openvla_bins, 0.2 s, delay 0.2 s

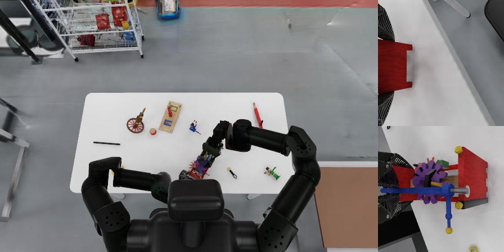R 71 194 1235, -27 72 64, 85 49 -18, 8. L 33 262 1305, 26 -8 96, -86 -48 20, 74. Camera 1346, -1 -37 -93

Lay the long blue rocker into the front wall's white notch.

128 128 128 128 128 128 0 128 128 128 128 128 128 89
